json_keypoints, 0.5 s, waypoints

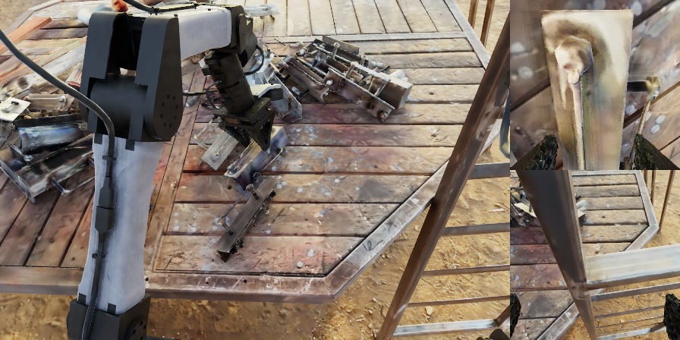R 272 -270 305, 83 2 -56, 1 -100 -2, 94. L 414 100 45, -14 -27 -95, -46 -84 31, 52. Camera -94 5 561, 64 13 -76, 12 -99 -7
{"right": {"points": [172.0, -272.2, 372.3, 271.4, -213.2, 306.7, 272.1, -327.1, 304.3]}, "left": {"points": [430.2, 132.8, 159.2, 397.3, 70.3, 55.9, 430.0, 130.1, 34.0]}}

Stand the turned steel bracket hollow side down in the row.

{"right": {"points": [172.0, -272.2, 372.2, 271.3, -213.1, 306.8, 272.1, -327.1, 304.3]}, "left": {"points": [304.8, 250.7, 187.4, 283.0, 148.6, 124.0, 295.8, 176.2, 91.1]}}
